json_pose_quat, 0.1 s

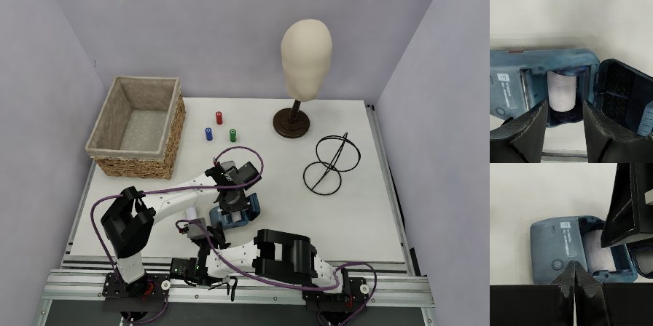R 184 60 57, 98 -3 -20, 6 -89 45, 0. L 235 8 68, 33 -2 -94, 23 -97 10, 34. Camera -134 -28 991, 51 1 -86, 2 -100 0
{"right": {"position": [0.184, 0.060, 0.057], "rotation": [0.159, 0.756, 0.168, 0.612], "gripper": 0.000}, "left": {"position": [0.235, 0.008, 0.068], "rotation": [0.032, 0.978, 0.124, 0.163], "gripper": 0.034}}

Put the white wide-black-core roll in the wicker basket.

{"right": {"position": [0.179, 0.056, 0.028], "rotation": [0.155, 0.785, 0.180, 0.571]}, "left": {"position": [0.234, 0.008, 0.056], "rotation": [0.019, 0.980, 0.119, 0.156], "gripper": 0.033}}
